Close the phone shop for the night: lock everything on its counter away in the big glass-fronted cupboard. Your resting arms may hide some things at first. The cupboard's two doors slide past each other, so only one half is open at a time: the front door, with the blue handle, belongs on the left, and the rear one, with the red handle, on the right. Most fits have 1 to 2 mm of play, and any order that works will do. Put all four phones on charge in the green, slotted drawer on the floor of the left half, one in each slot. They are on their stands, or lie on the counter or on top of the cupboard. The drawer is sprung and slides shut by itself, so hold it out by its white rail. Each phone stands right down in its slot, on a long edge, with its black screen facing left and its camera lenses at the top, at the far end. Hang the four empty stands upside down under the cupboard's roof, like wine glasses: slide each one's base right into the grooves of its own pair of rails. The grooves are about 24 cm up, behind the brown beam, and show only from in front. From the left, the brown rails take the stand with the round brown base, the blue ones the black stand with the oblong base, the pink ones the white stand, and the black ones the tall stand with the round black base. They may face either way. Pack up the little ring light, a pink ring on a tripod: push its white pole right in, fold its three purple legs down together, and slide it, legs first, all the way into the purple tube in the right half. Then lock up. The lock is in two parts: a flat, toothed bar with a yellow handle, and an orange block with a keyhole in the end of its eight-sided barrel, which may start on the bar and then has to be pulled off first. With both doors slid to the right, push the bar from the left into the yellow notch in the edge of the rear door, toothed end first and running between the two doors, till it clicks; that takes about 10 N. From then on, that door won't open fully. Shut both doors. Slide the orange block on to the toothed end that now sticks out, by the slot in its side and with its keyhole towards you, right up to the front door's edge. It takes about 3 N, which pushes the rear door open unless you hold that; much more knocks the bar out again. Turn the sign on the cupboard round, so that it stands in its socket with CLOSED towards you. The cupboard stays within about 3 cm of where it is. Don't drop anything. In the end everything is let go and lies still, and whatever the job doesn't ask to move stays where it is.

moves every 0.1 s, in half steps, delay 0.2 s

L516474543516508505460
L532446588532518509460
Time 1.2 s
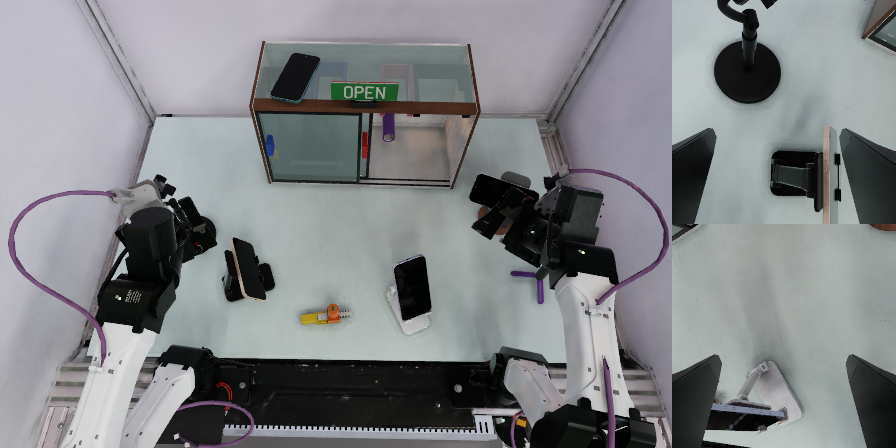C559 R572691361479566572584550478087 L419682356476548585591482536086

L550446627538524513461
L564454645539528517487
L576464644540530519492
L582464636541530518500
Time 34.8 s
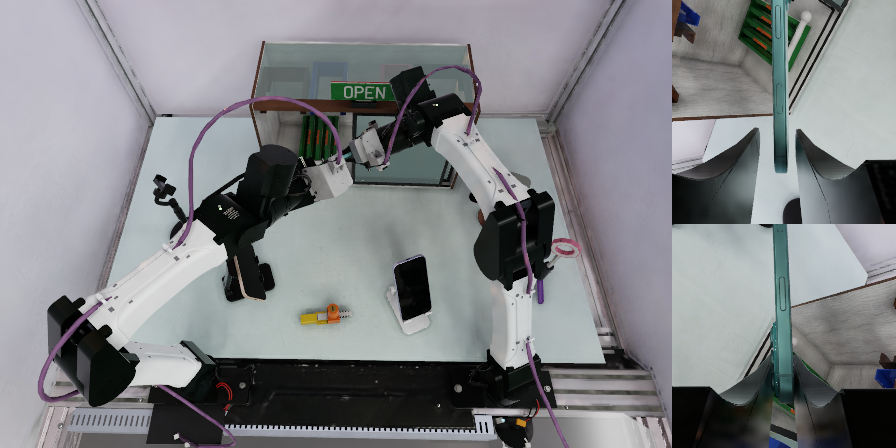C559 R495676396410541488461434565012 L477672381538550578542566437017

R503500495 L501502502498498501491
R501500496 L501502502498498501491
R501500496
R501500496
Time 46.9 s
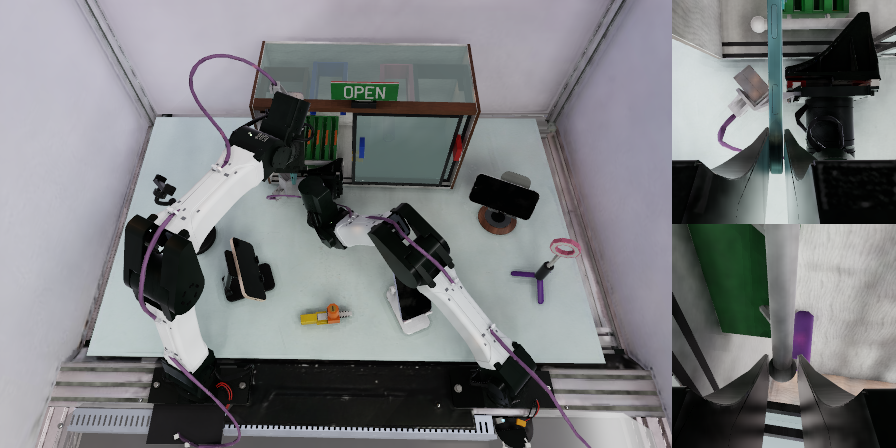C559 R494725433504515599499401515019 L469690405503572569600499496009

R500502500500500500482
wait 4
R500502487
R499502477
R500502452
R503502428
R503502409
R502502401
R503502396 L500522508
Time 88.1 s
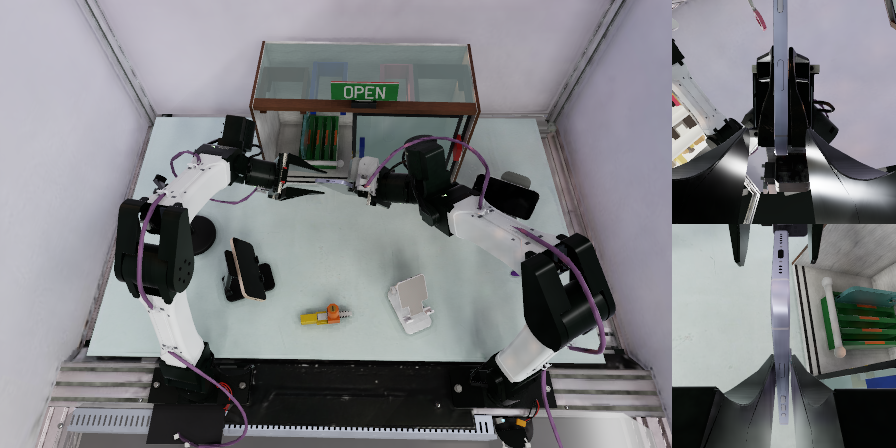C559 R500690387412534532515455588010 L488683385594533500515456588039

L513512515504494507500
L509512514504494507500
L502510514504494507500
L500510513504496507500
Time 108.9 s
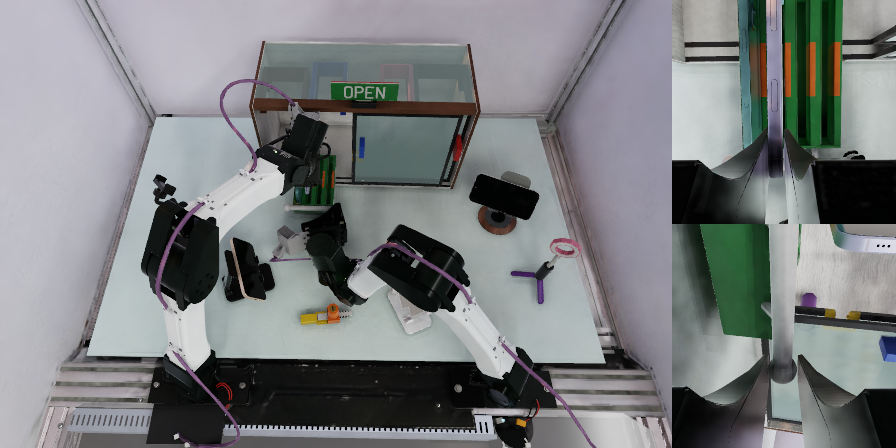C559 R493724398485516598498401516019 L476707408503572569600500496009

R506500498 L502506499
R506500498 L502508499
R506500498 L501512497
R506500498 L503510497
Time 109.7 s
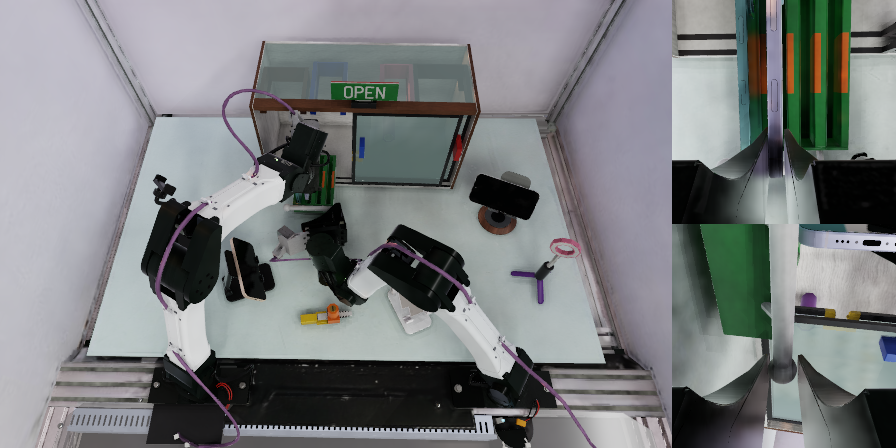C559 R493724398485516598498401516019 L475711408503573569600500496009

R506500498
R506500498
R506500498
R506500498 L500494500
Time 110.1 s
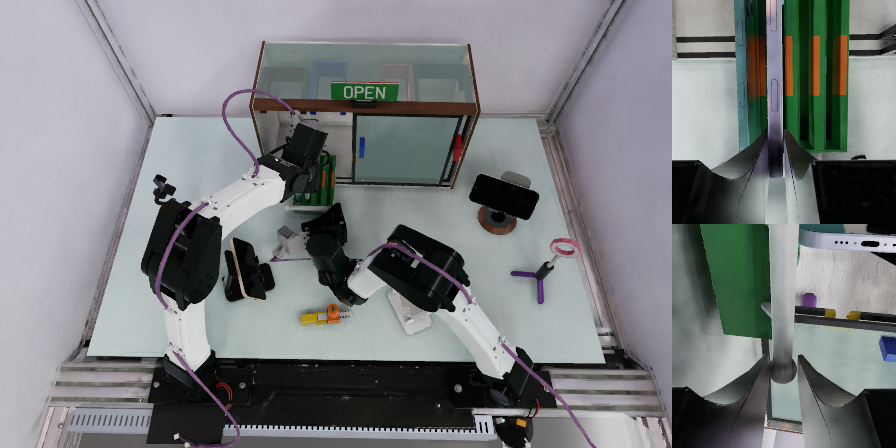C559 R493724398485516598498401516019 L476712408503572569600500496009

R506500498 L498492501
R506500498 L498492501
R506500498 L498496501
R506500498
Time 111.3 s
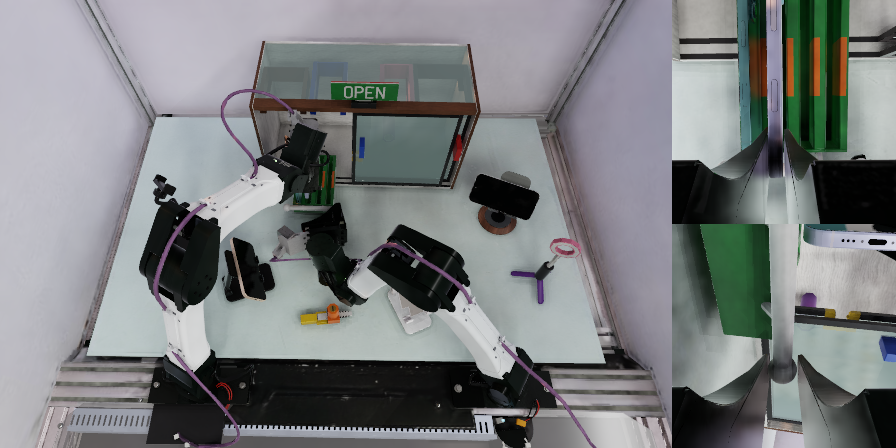C559 R493724398485516598498401516019 L475711408503571570600500496009

R506500498
R506500498
R506500498
R506500498
R506500498
R506500498 L501508497
R506500498 L501512497
R506500498 L501516497
R506500498 L501518497
R506500498 L502518499499500498491
R506500498 L503518501
R506500498 L504520501
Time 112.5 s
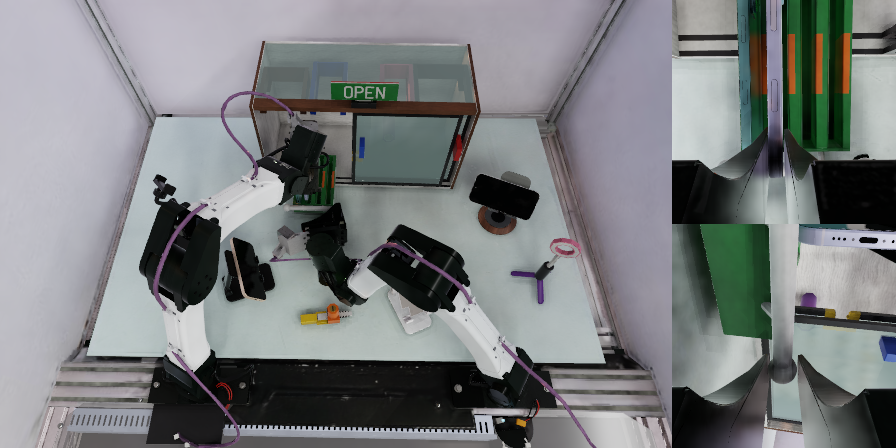C559 R493724398485516598498401516019 L475712407503572570600500497009

R506500498 L504524501
R506500498 L504526501
R506500498 L502530499
R506500498 L502534499
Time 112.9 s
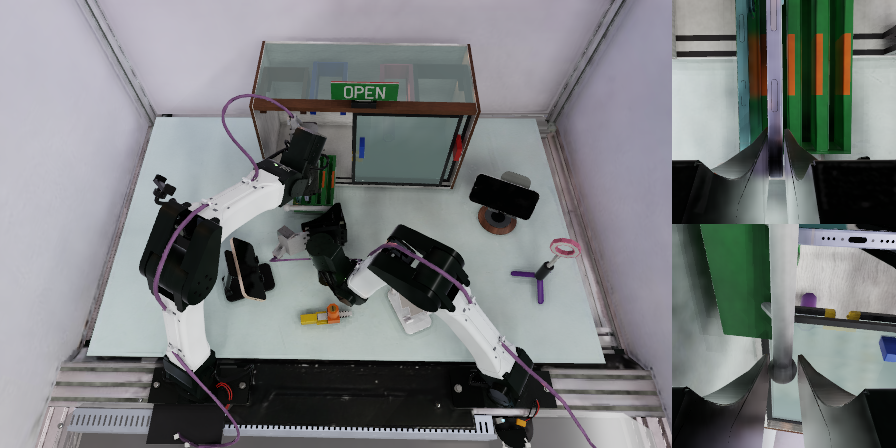C559 R493724398485516598498401516019 L475713408503571571600499497009

R506500498 L501536497
R506500498 L501540497
R506500498 L501544496494500502491
R506500498 L501546496494500502491
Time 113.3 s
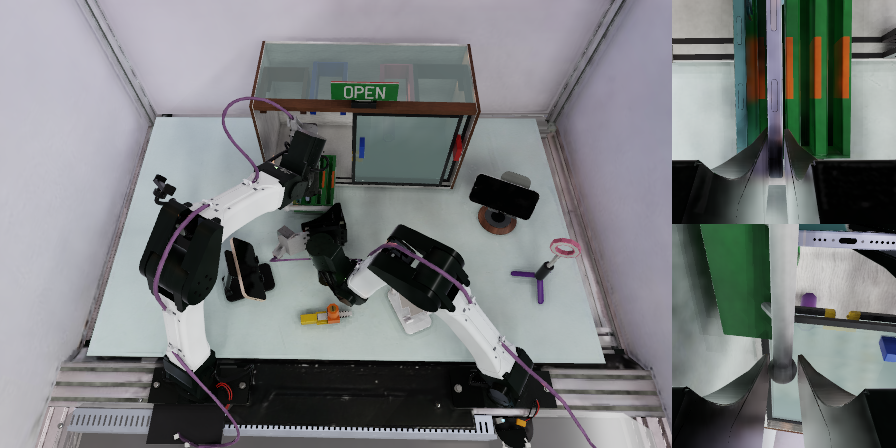C559 R493724398485516598498401516019 L475714408504569572600498496009

R506500498 L501548496492500502491
R506500498 L499548496494500502491
R506500498 L499546498494500502491
R506500498 L499540498
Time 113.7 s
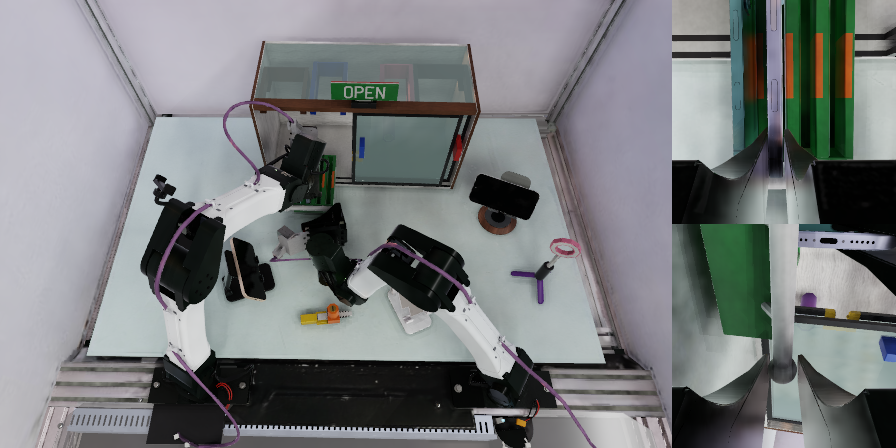C559 R493724398485516598498401516019 L476717408504570572600498497009

R506500498 L499534498494500502491
R506500498 L501528497
R506500498 L501526497
R506500498 L501526497
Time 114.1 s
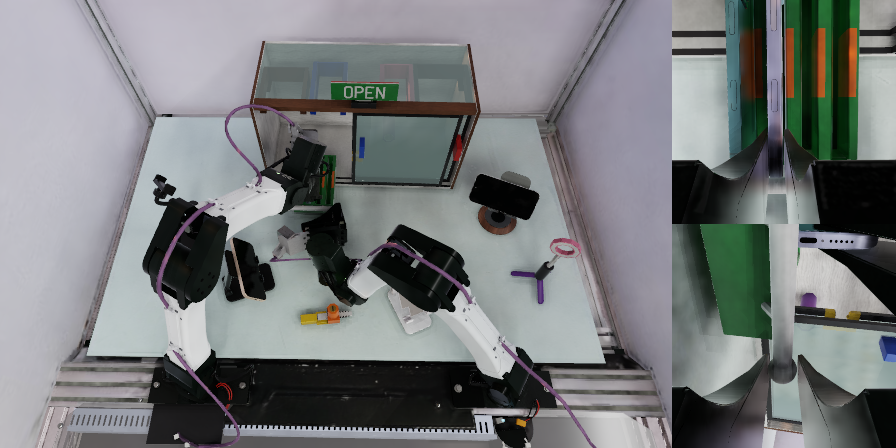C559 R493724398485516598498401516019 L476719408504570571600498497009

R506500498 L501526497
R506500498 L499524498
R506500498 L499516498
R506498498 L498510494
R506500498 L500510494
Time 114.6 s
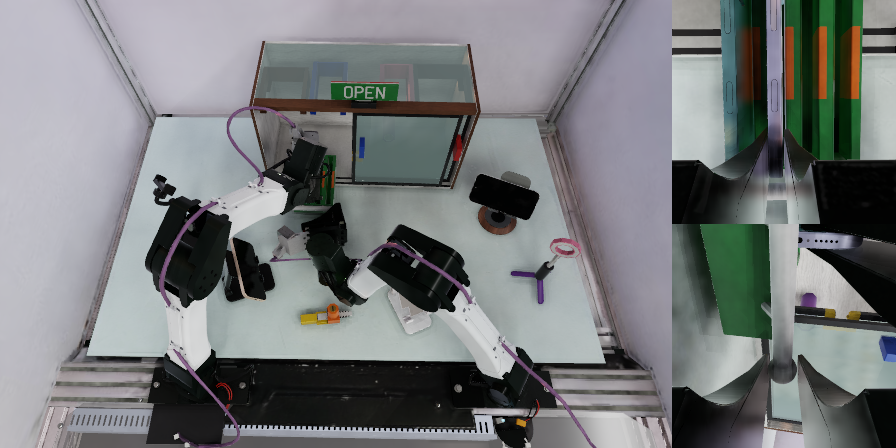C559 R493724398485516598498401516019 L476720408504570571600498497009

R506500498 L500510494
R506500498 L500500500500500500491
R506500498
R506500498
R506500498
R506500498 L500500500500500500514
R506500498 L500500500500500500506
R506500498 L500500500500500500505
R506500498
R506498498 L499504496
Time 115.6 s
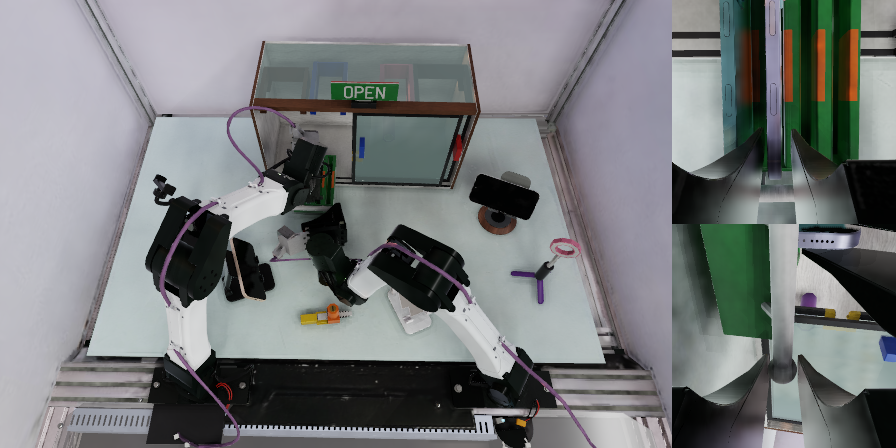C559 R493724398485516598498401516019 L476720409504570572600498497017

R506500498 L499504496
R506500498 L499504496
R506500498 L497502497
R506498498 L497502497
R506500498 L499502496
R506500498 L499502496
R506500498 L498490492
R506500498 L496478489
R506500498 L497466484
R506500498 L499450484
R506500498 L502420480
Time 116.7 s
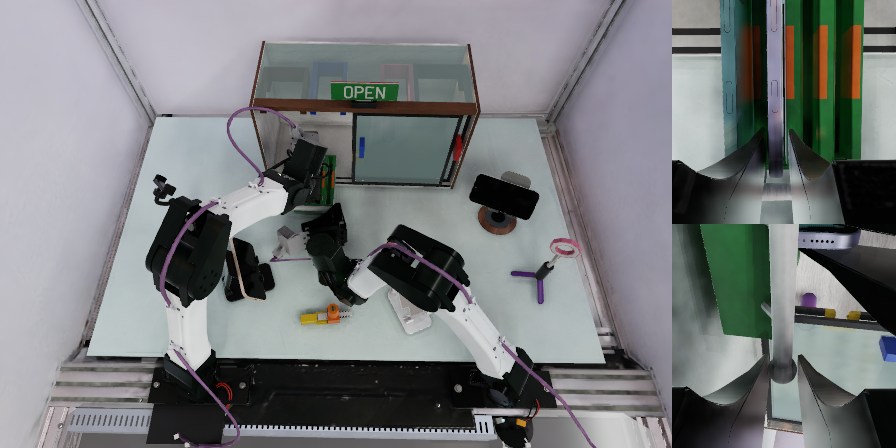C559 R493724398485516598498401516019 L475721408503571570600499497015

R506500498 L504390478507500496500
R508500518 L498364486509500495500
R508500537 L491348499511500495500
R508498546 L491366505511500496500
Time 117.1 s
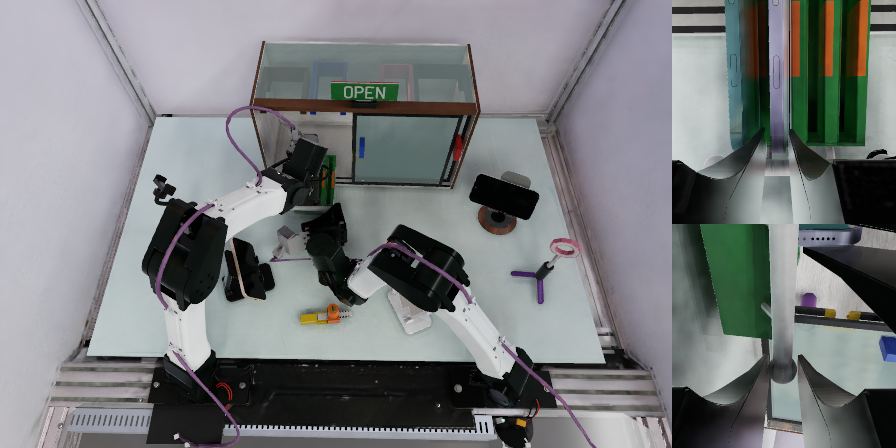C559 R493724398485516598498401516019 L475718404502574567600500497015

R502498560 L482376508508500498500
R502498575 L475386506
R504498572 L471392509
R502500579 L477412507
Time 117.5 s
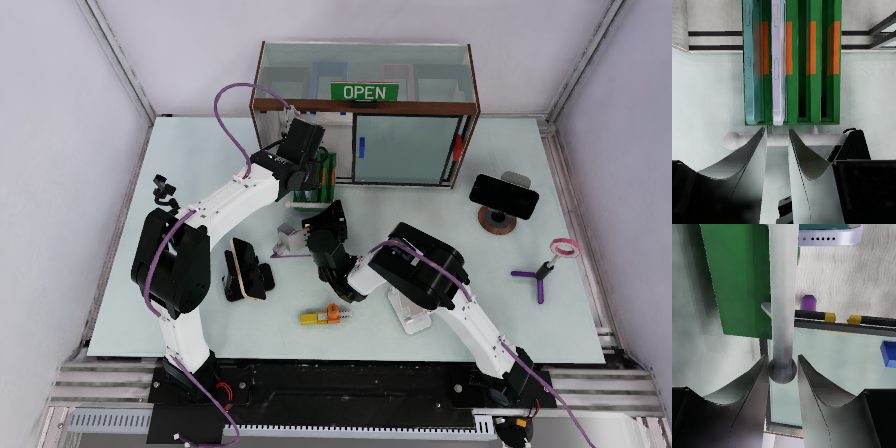C559 R493724401486516598498401516019 L475703405503572570600499497015

R504500585 L487440498504506499500
R502500594 L495460491502508499500
R503500597 L500460494504508499500
R501500575 L501458497505506496500
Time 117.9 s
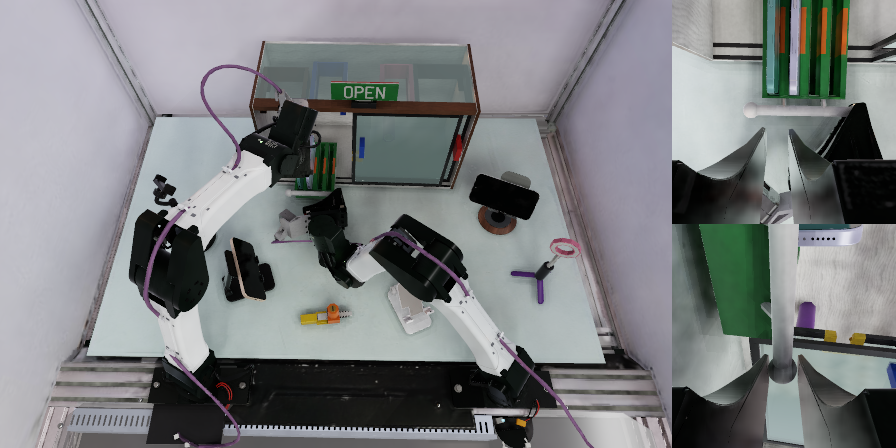C559 R493724410487515598498401515019 L471696406501572570600499499015

R501500569 L502456499507506496500
R501502563 L503456501509506495500
R501500563 L503458503509504495500
R500502554 L501472504507502496500
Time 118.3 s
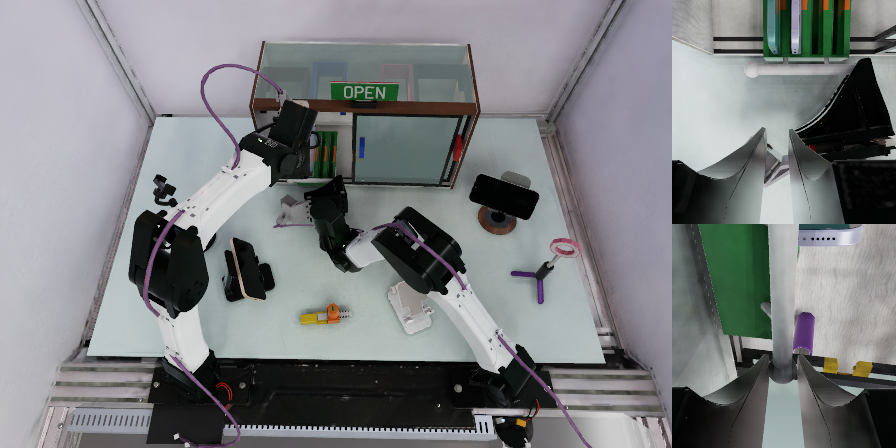C559 R494725419487515598498401515019 L471695405502573569600500497015

R498502549 L502488506
R499502544 L501506502
R499502542 L501512502
R498502540 L501512502
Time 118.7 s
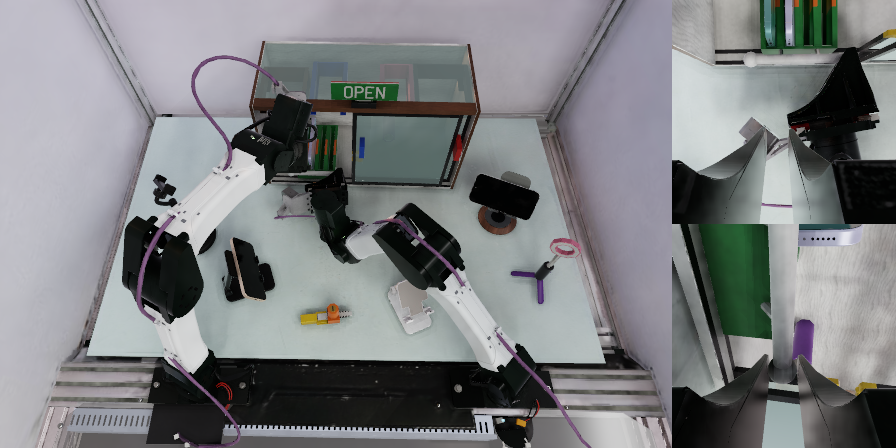C559 R494725425487515598498401515019 L471689406505570572600498496015

R500502540 L501512502
R498502540 L501510502
R499502536 L501510502
R499502530 L501510502
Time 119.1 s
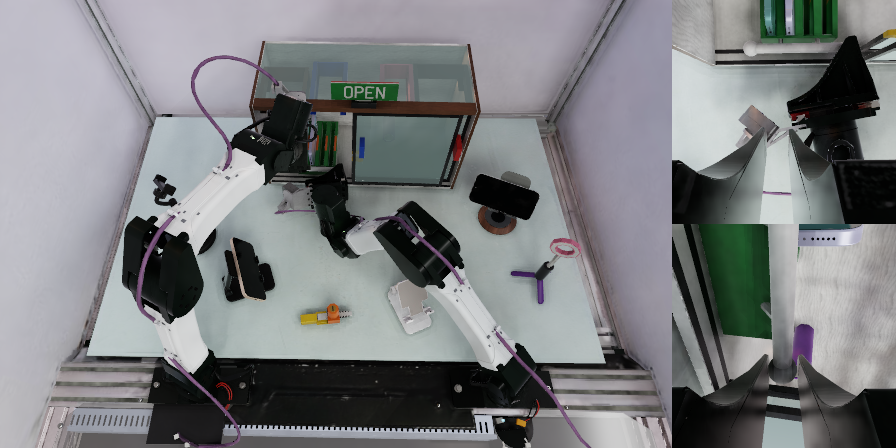C559 R494725428488515598498401515019 L471689406505570572600498496015

R499502523 L501510502
R498502521 L501510502
R498502520 L501510502
R499502517 L501510502
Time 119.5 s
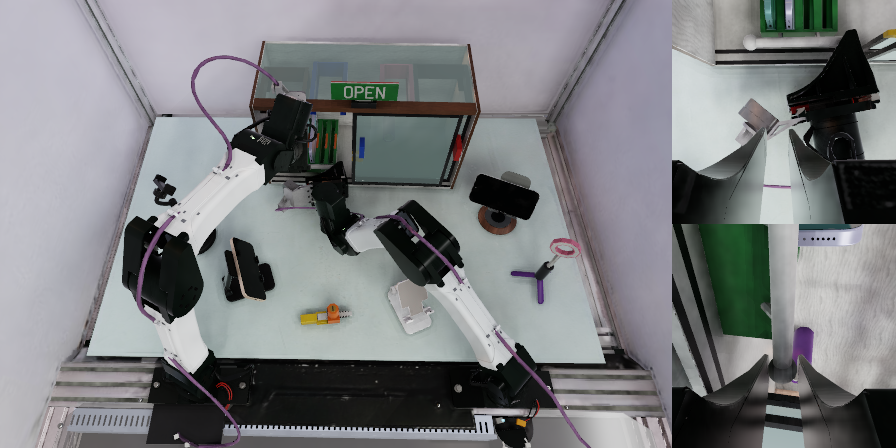C559 R494725430488515598498401515019 L471689406505570572600498496015

R499502511 L501510502
R499502504 L501508502
L500506500
hold
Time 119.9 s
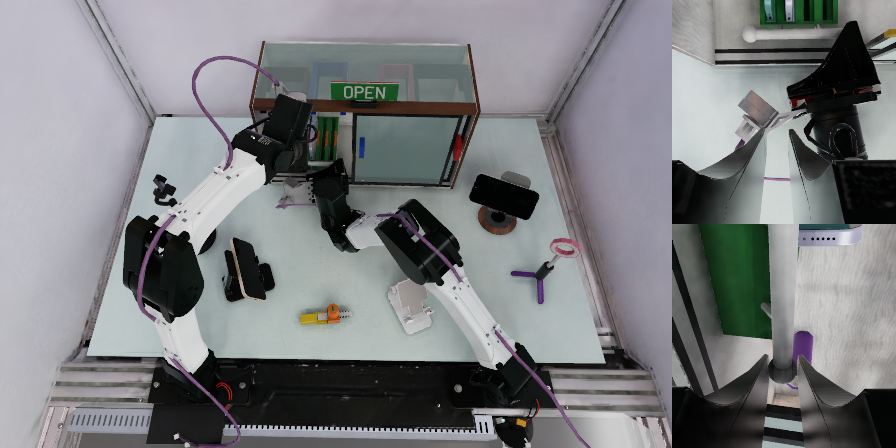C559 R494725432487515598498401515019 L472690406505570571600498496015

hold
hold
hold
R499502498499498498522 L487486464493506525524
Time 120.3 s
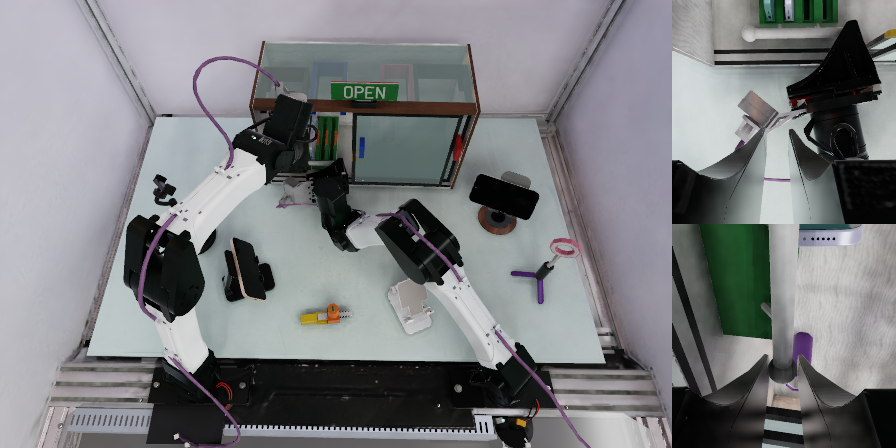C559 R494725432487515598498401515019 L472690406505570571600498496015

R499502498499498498522 L475468428488514550524
R499502498500500500521 L478444398486526569517
R500492500 L490416382489538577500
R504468478508504512500 L489392378492544576500
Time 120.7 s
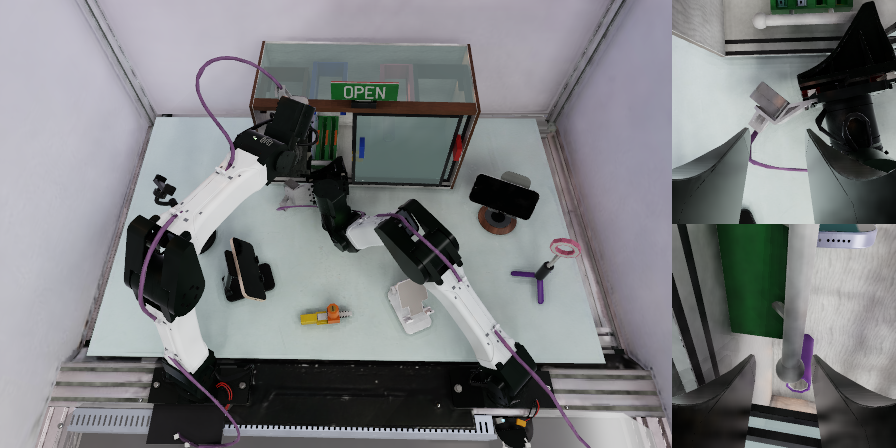C559 R494726432486517598494401516039 L470691402499573568599508494038

R509452455512508517500 L474384376495544577500
R515448428512508519500 L454378380497542578500
R522446411508512518500 L445376383500542580500
R527448406505514517540 L459392397500540567500
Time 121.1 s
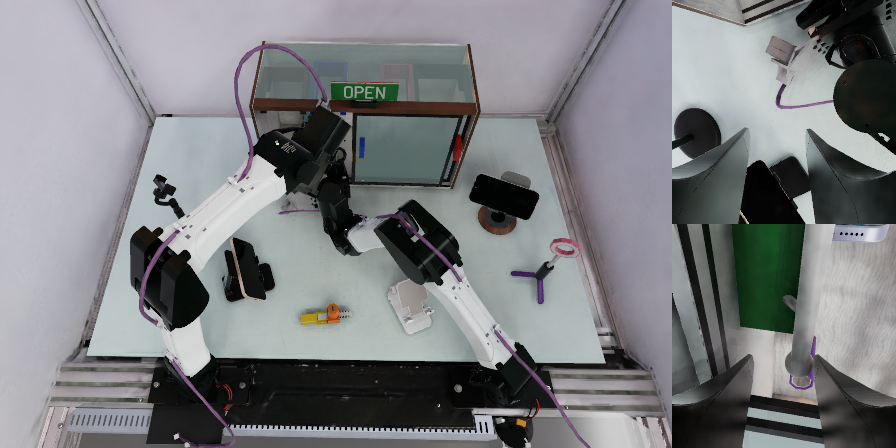C559 R495727430486516598494401515041 L474682387490575566588537471039

R530438415506516519540 L476406411502536554500
R556446424497518509534 L477432440503524537500
R582474428485520498508 L473450462503512524500
R598464438479516498505 L466460479503504516500
